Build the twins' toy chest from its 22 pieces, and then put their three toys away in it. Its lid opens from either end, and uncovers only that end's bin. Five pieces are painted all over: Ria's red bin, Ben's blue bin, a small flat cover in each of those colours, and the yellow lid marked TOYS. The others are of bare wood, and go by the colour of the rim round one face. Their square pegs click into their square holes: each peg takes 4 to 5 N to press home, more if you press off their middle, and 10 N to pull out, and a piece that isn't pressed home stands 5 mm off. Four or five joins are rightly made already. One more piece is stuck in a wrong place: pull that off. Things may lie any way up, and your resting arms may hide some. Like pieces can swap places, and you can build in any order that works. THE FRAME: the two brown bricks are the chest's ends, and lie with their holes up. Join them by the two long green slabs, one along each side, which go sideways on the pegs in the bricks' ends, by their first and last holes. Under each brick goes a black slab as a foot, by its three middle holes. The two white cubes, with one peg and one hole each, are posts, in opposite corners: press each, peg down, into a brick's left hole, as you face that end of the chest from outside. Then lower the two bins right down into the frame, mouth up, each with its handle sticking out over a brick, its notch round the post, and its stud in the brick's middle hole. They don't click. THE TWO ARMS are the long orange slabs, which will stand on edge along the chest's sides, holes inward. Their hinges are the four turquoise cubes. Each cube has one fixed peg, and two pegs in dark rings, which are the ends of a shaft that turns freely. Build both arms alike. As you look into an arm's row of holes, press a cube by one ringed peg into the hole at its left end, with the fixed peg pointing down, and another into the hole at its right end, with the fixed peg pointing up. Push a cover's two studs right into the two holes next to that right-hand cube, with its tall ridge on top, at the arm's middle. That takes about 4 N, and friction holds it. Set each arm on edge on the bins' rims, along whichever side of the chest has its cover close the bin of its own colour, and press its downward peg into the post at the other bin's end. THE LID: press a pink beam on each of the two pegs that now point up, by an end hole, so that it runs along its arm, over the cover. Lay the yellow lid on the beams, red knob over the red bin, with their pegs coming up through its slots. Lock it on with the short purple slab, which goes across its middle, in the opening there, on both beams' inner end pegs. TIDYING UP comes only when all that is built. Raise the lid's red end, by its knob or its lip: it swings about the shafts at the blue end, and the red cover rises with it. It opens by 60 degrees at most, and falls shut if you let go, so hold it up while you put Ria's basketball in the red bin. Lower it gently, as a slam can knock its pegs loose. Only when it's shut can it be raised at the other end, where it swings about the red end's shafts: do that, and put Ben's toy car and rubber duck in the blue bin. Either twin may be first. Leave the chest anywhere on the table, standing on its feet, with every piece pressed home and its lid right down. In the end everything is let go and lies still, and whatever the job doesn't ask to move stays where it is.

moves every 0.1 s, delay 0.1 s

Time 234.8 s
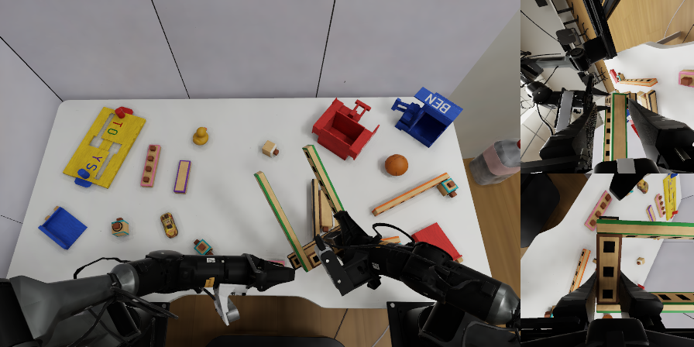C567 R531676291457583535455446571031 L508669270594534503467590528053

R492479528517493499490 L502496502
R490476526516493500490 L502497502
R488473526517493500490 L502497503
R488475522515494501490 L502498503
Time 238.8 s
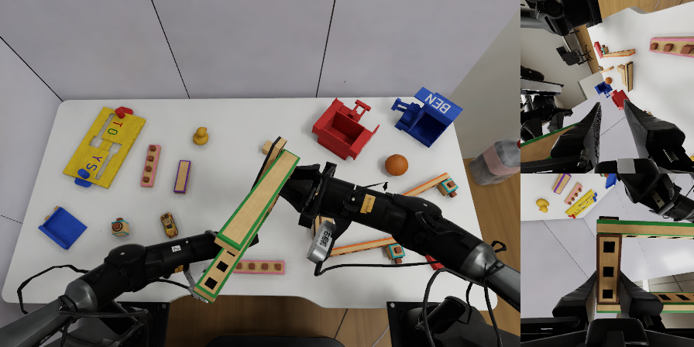C567 R499626306409509540462446425031 L490666288586541532453587514039

R499502499497500501490 L475497537500479504500
R499502500497500501490 L479497531501482503500
R499502500497500502490 L475497531501481503500
R499502500497500502490 L471496534500479503500
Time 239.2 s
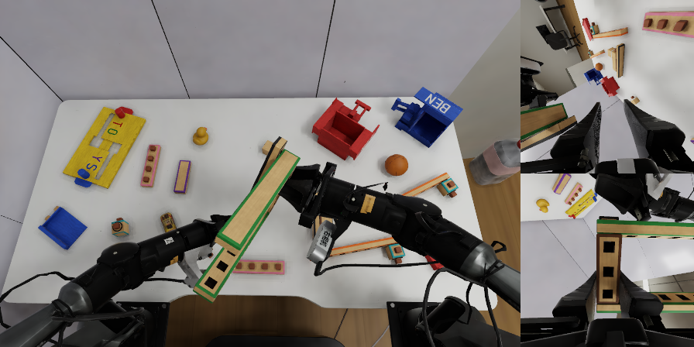C567 R499626306409509540462446425031 L483666297577544546448585506039

R499502500497500501490 L474496529500482502500
R499502500497500501490 L471495529500481502500
R499502500497500502490 L467494529501479503500
R499502500497500502490 L472494525501482502500
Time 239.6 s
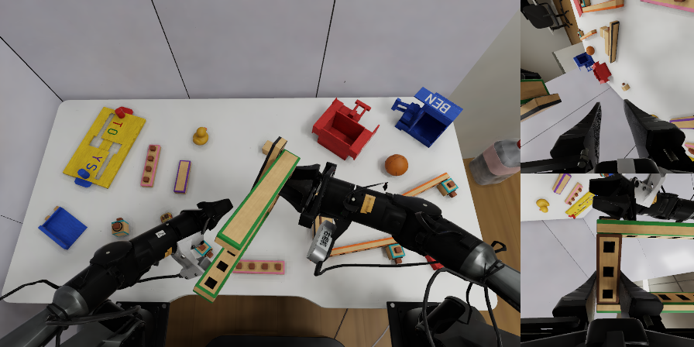C567 R499626306409509540462446425031 L475665305566546559446584496039

R499502499497500501490 L468494525500480502500
R499502499497500501490 L463493525500478502500
R499502500497500502490 L468493521500482501500
R499502500497500502490 L465493520500480501500
